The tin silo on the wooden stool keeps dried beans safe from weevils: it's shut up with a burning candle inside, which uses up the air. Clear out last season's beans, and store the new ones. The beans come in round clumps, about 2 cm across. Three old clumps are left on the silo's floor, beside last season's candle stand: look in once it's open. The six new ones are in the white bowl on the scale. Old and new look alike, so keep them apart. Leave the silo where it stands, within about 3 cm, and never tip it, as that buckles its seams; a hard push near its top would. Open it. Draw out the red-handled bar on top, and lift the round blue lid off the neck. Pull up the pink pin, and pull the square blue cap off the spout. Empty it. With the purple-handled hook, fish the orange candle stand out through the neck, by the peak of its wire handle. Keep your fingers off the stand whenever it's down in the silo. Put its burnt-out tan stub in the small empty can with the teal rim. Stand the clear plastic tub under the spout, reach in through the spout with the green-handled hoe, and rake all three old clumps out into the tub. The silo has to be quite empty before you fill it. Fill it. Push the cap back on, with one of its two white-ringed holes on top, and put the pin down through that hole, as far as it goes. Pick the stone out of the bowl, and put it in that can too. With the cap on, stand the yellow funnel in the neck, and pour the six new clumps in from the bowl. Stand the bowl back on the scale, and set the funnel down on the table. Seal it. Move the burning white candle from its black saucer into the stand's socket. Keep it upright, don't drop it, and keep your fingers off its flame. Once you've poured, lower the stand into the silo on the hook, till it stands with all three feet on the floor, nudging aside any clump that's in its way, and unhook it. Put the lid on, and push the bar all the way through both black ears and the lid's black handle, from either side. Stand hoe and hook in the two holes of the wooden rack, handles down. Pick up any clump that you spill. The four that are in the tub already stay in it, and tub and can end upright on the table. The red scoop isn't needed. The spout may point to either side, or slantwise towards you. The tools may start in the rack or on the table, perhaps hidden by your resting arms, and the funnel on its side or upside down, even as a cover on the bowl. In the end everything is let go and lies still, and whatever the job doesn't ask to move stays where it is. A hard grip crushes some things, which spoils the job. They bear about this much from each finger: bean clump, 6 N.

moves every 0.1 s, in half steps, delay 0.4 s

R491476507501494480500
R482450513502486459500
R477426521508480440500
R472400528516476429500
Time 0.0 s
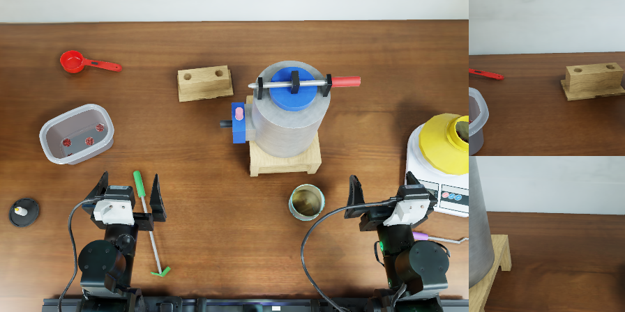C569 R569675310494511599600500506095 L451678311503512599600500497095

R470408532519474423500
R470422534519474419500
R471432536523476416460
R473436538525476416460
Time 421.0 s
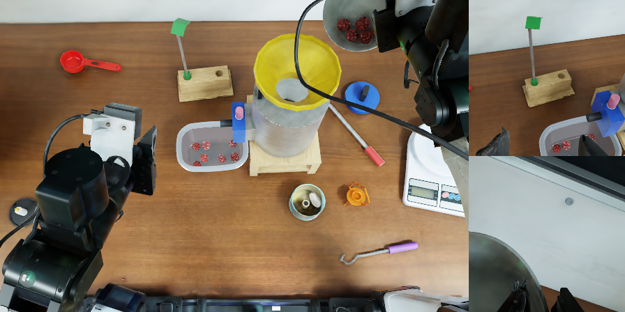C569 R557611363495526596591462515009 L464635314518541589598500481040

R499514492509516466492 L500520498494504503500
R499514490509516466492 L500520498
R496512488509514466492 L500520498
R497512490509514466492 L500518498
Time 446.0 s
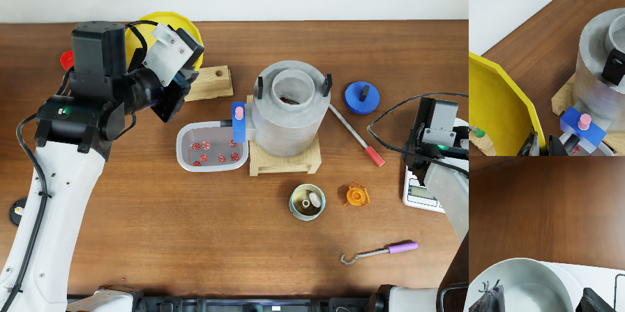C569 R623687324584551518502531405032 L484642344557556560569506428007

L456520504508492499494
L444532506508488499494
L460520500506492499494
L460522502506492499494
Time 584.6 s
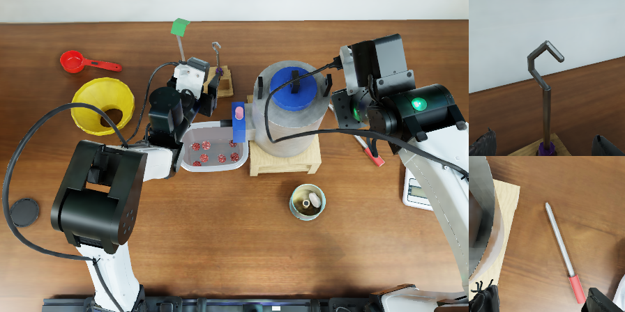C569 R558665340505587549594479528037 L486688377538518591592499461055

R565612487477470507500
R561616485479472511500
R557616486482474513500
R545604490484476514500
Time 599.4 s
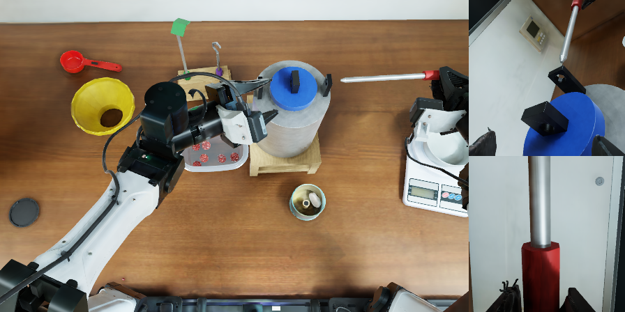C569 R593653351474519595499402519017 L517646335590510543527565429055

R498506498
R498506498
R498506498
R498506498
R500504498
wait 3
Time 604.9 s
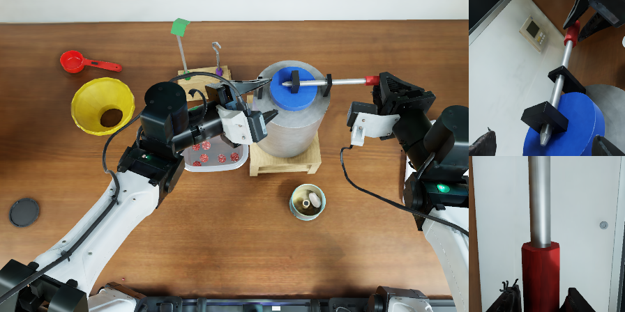C569 R566654349475521595499402521017 L517646335590510543527565429055

R480496501
R480496501
R482496501
R482496499
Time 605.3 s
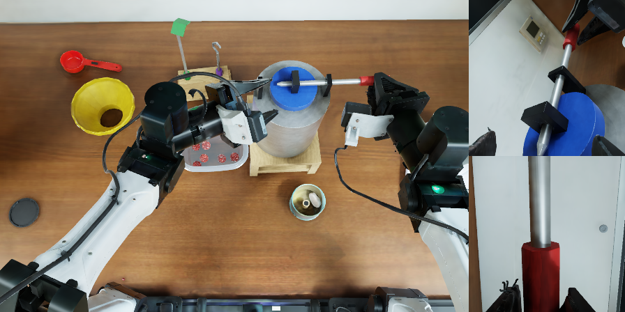C569 R564654349476521595499402521017 L517646335590510543527565429055

R482496499
R482496499
R480496499
R478496499
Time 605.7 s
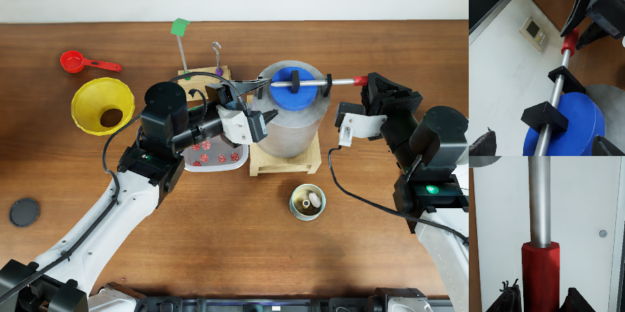C569 R561654349476521595499402521017 L517646335590510543527565429055

R480496499
R480496499
R478496499
R478496499
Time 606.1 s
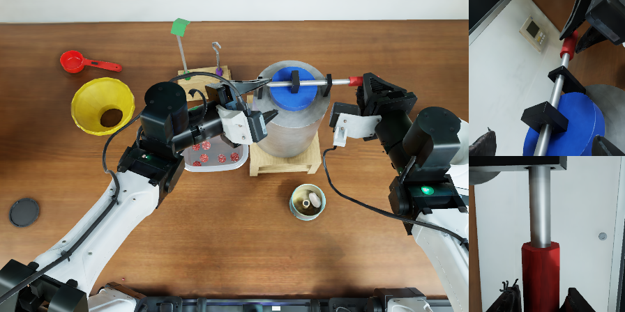C569 R558654349476521595498402521017 L517646335590510543527565429055

R478496499
R476496499
R474496500
R500500500500500500490
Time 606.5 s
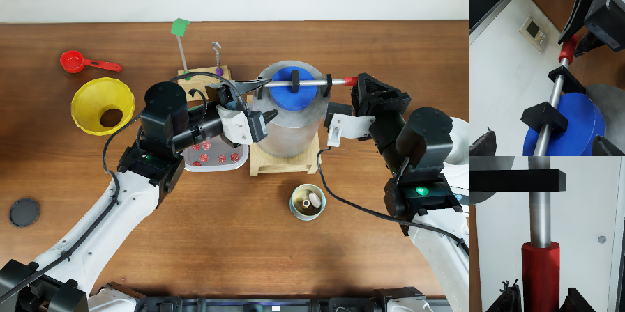C569 R556654349477521595499402521017 L517646335590510543527565429055

R500500500
hold
hold
R494500501
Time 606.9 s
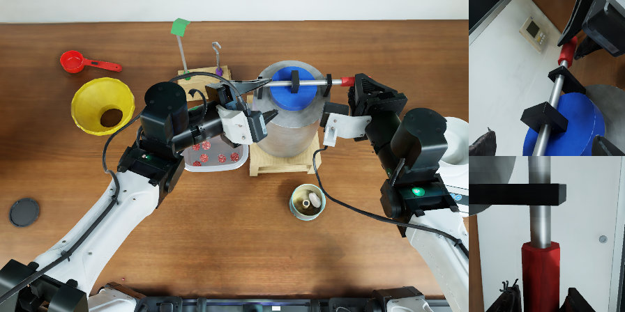C569 R555654349478521595499402521017 L517646335590510543527565429055

R490502501
R486504504
R482506504502496500490
R476506503
R500500500500500500490
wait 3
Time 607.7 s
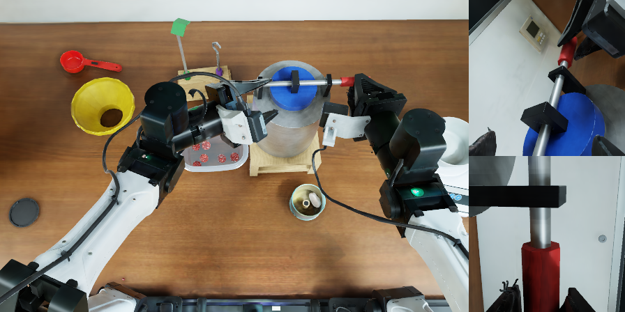C569 R555654349479520596499402521017 L517646335590510543527565429055

R504500501
R508500501
R508500503
R514500502
R517500504502496500490
R517500504
R510500503
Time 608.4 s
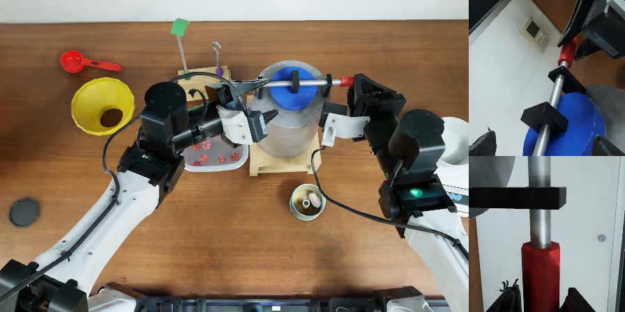C569 R556654349478520596500402521017 L517646335590510543527565429055

R506500503
R502500502
R502500502
R502500502
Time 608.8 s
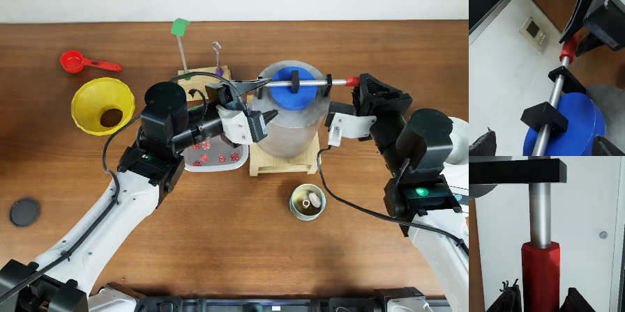C569 R558654349478521595501402521017 L517646335590510543527565429055

R502500502
R502500502
R502500502
R500500502
R498498502
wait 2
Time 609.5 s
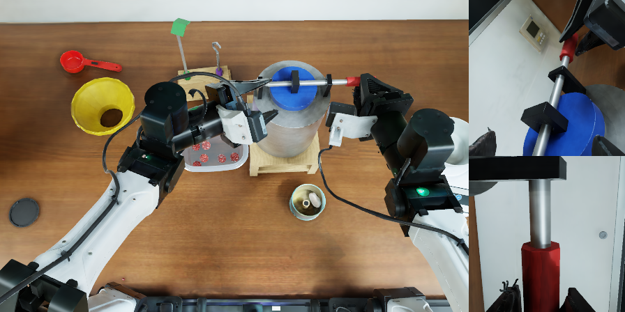C569 R558654349478520595500402521017 L517646335590510543527565429055

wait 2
R494502503
R488504504
R484506502498500498490
R482508504
R480506503
R478506503
R480506505
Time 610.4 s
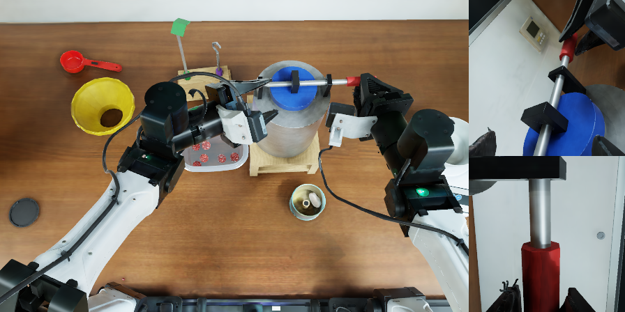C569 R558654349477520595499402520017 L517646335590510543527565429055

R480506505
R478506503
R478506503
R500500500500500500490
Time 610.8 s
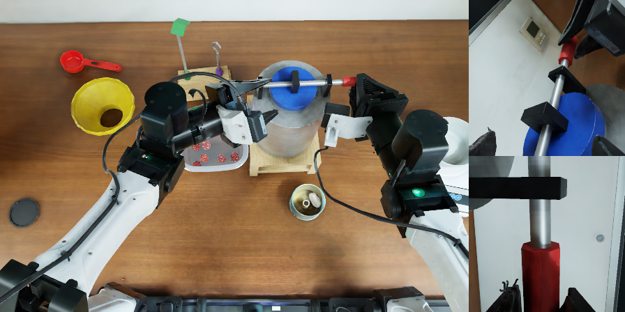C569 R556654349478520596499402520017 L517646335590510543527565429055

R500500500
hold
R494500499
R490502499
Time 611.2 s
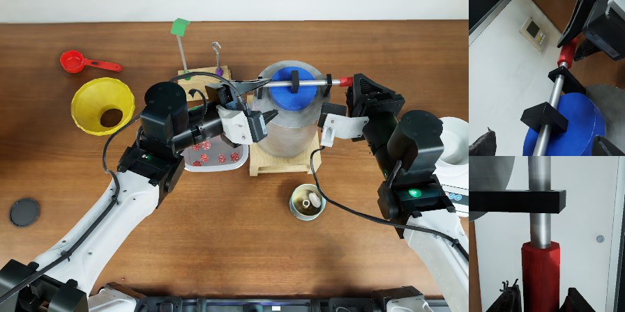C569 R555654349479520596499402520017 L517646335590510543527565429055

R484504500
R482506503498498498490
R478506503
R472506502
R500500500500500500490
R500500500
hold
R496500499
R490502499
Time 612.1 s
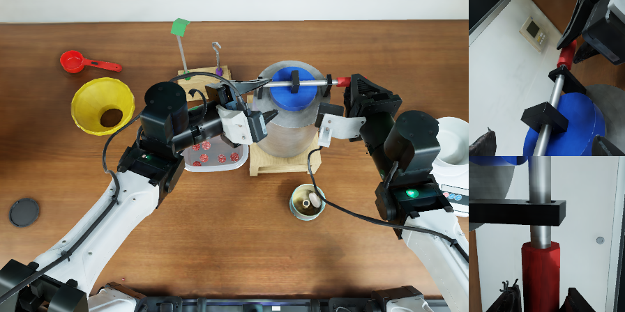C569 R553654348479520596499402520017 L517646335590510543527565429055

R484504500
R482504503
R478506503498498500490
R478506503
R484504502
R488506502
R488504502
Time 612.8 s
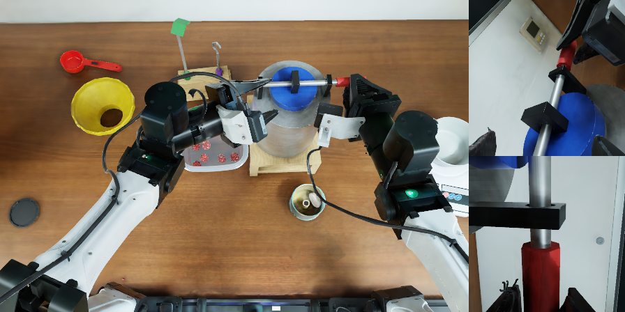C569 R553654348479519596499402520017 L517646335590510543527565429055

R488506502
R488504502
R488504502
R488506502
R488506502
R488504502
R488506502
R488506502
R488506502
R488506502
R488506502
R490504503
R494504503
R496502503
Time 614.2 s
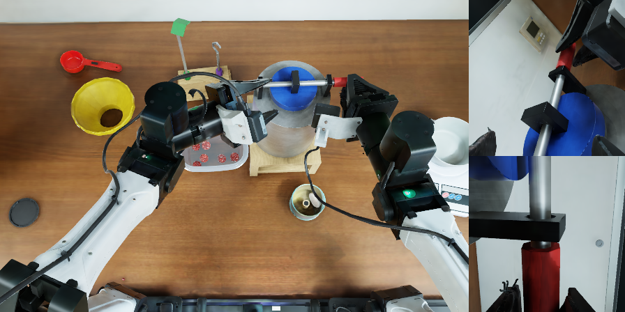C569 R552654348479519596499402520017 L517646335590510543527565429055

R498502502
R498502502
R498502502
R498502502
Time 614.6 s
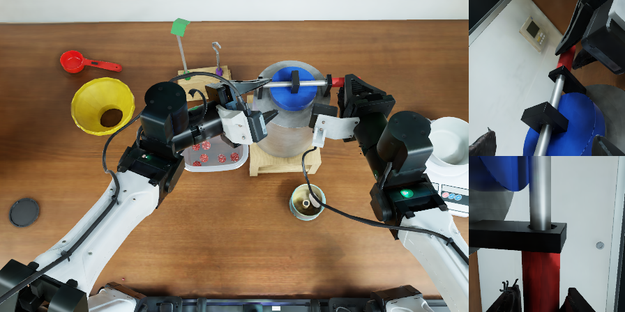C569 R551654348478519596500402520017 L517646335590510543527565429055

R498502502
R498502502
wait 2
R498502502498500498522 L483492478
R498502502498500498522 L466482456
R500500502500500500517 L456476444
R506484503506504501500 L446476435
R508482501506504501500 L440486436
R508482501506504501500 L440492432
R508484503506504501500 L457496450
R508484503506504501500 L457494450
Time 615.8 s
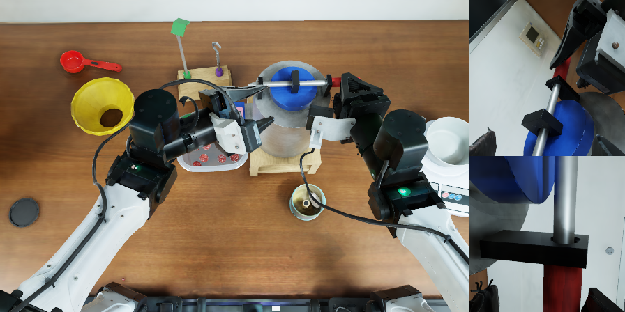C569 R550657348477523595499403523037 L513640328590508543527566430055

R508482503506504501500 L452502446
R508484503506504501500 L462504457
R508484503506504501500 L480504474
R515472478506504501500 L491520493
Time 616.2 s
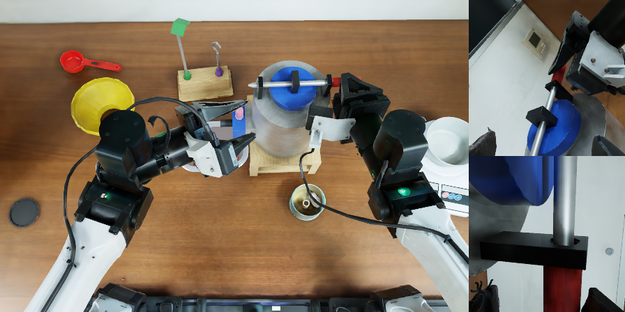C569 R550657348477523595499403523037 L506636319590508543528565429055

R520462455506504501500 L490526499495498505500
R525450432506504501500 L490526501495498505500
R527448421508504501500 L490522501
R529458417508504501500 L492518501
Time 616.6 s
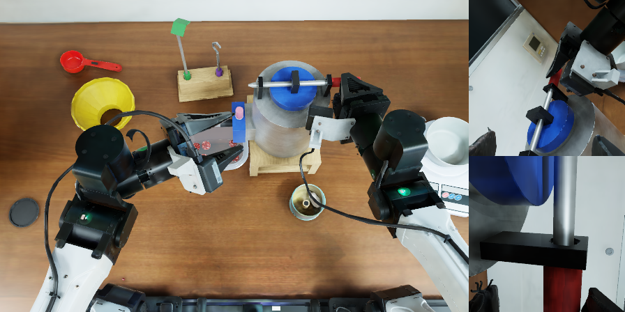C569 R550657348477523595499403523037 L502633313590507542528566430055

R531466417506504501500 L492518501
R530472425506504499500 L492518503
R526474428506504499500 L492518503
R525480434504506499500 L492518501
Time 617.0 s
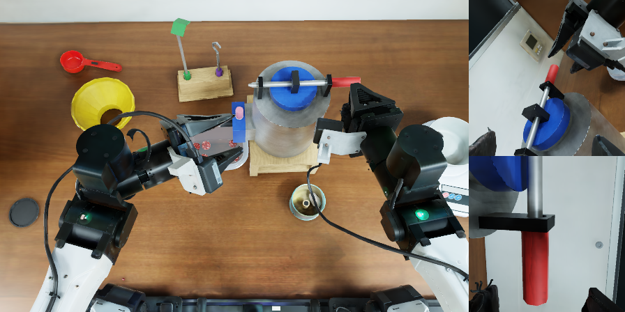C569 R552649336476522595499403523037 L502634313590508542527565429055

R526480442504506499500 L492518501
R526478454506506501500 L492520503
R520476471508506501500 L492518501
R519476477508506501500 L492518501
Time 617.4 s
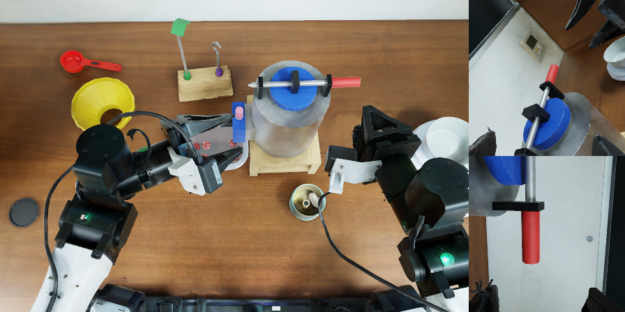C569 R554646325475522594498403523037 L502634313590508542527565429055

R521478477508508501500 L492520503
R521474475508508501500 L492518501
R521472477510508501500 L492518501
R521472479510508501500 L492518503
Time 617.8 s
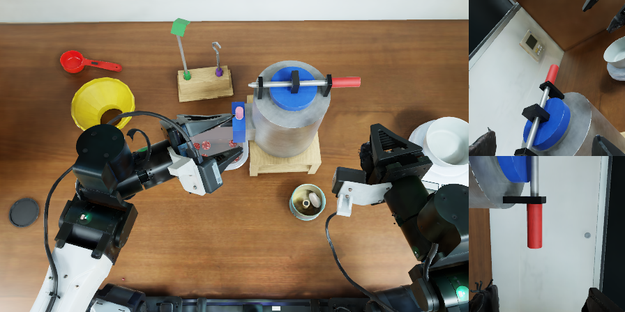C569 R555644317474523594498403523037 L502634313590508542527565429055

R521468479510508501500 L492518503
R520468481510508501500 L492518501
R520466483510508501500 L492518501
R518466487512508500500 L492518503
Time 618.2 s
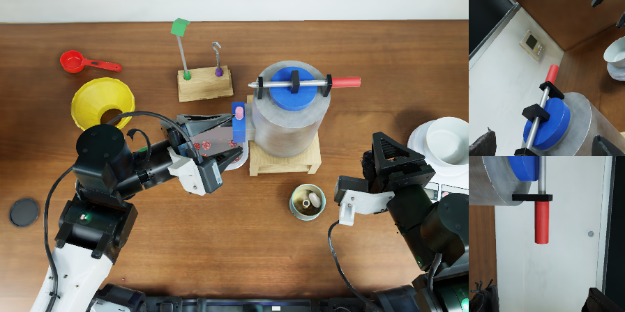C569 R556644313474523594498403523037 L502634313590508542527565429055

R517468492512508500500 L492520503
R517470494510508501500 L492518501
R518470496510508501500 L492518501
R518470496510508501500 L492518501
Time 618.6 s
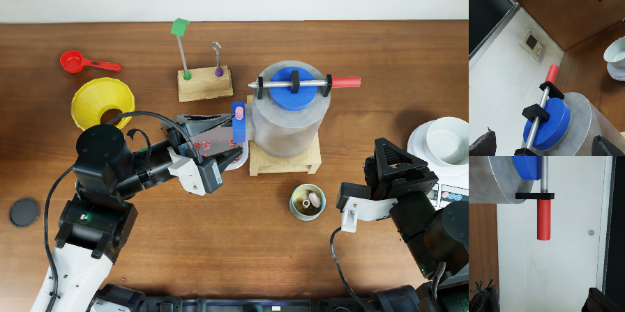C569 R556644311475524594498403524037 L502634313590508542527565429055

R518472496510508501500 L492518503
R518472496510508501500 L492518501
R518472496510508501500 L492518501
R518472496510508501500 L492518501
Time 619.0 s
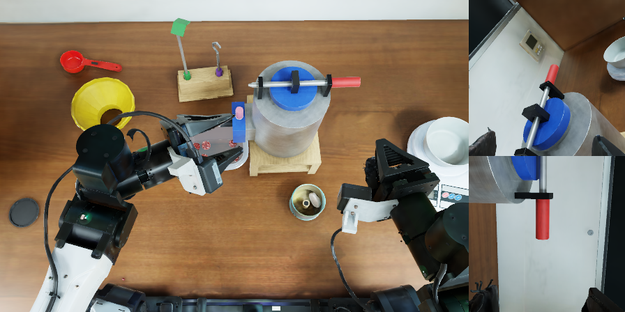C569 R556644311475524594498403524037 L502634313590508542527565429055

R518472496510508501500 L492518501
R514476496510506501500 L494518501
R510484499506504501500 L494518501
R506492501 L494518501
R504492501 L494518501
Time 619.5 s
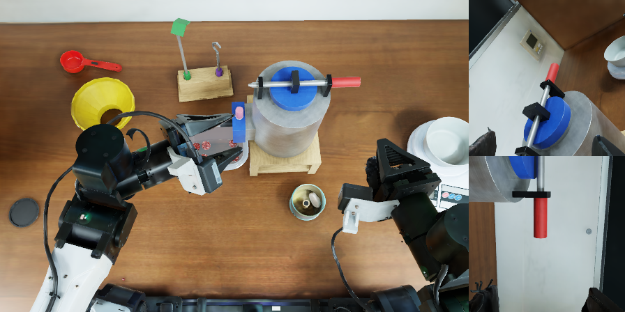C569 R557642311475522594498402522037 L502634313590509542527566430055

R502492502 L494518501
R502492500 L496512501
R502494502 L498506498
R502494502
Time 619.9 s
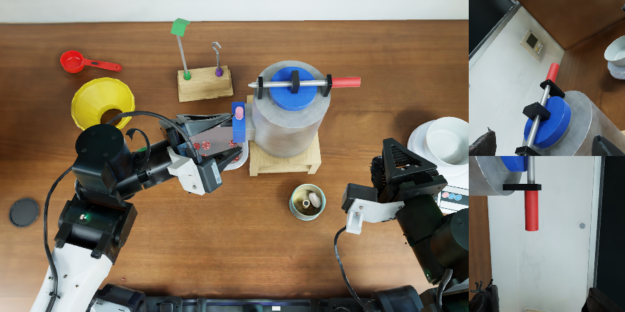C569 R558641310477520595499402521037 L501635314590509543527565429055

R502494500
R500494500
R500494500
R500494500
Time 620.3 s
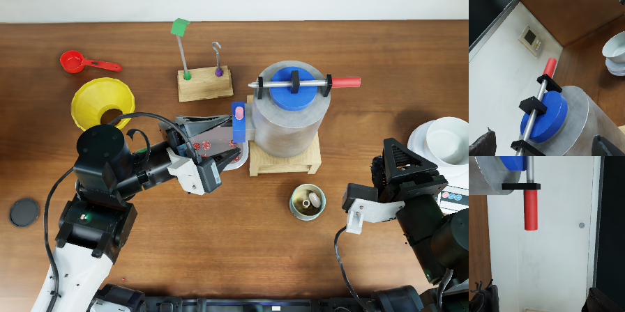C569 R558641310477520595499402521037 L501636314590510543527565429055

R500494500
R500494500
R500494500
R500494500
R500494500
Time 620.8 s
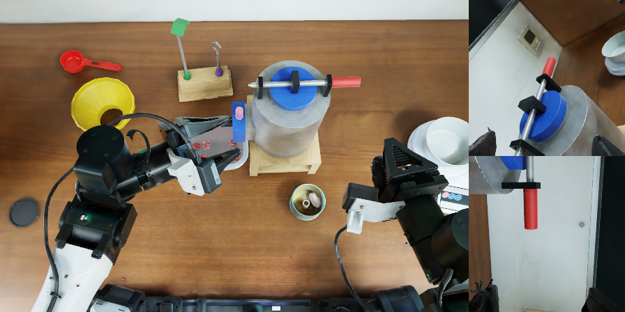C569 R558641310477520595499402521037 L501637314590510543527565429055

R500496500
hold
hold
hold
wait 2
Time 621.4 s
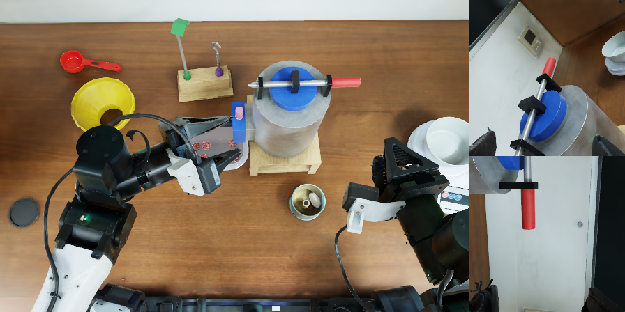C569 R558641310477519595499402520037 L501637314590510543527565429055

hold
hold
hold
hold
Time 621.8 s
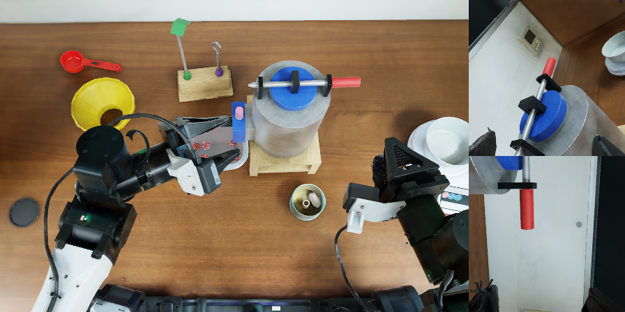C569 R558640310477519595499402519037 L501637314590510543527565429055

done
